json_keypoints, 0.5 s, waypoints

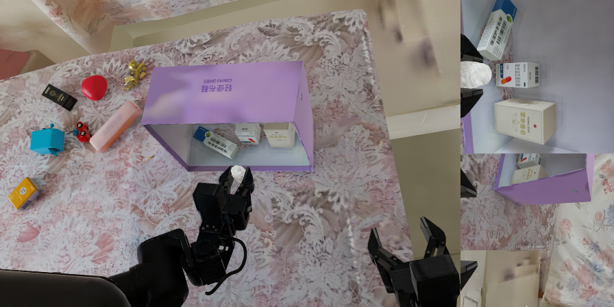R 252 -270 170, 85 23 -47, 26 -96 0, 69. L 369 34 60, 89 -8 -45, -9 -100 0, 29. Camera 155 -198 890, 29 28 -91, 8 -96 -27
{"right": {"points": [149.8, -297.7, 226.4, 240.0, -226.7, 169.6, 263.6, -313.0, 169.7]}, "left": {"points": [262.8, 43.5, 114.5, 367.1, 9.4, 60.1, 371.5, 58.7, 60.2]}}

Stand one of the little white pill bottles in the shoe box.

{"right": {"points": [149.9, -297.8, 226.4, 240.1, -226.7, 169.6, 263.7, -313.1, 169.7]}, "left": {"points": [266.9, 36.7, 113.3, 372.4, 16.6, 58.8, 374.3, 36.5, 58.9]}}
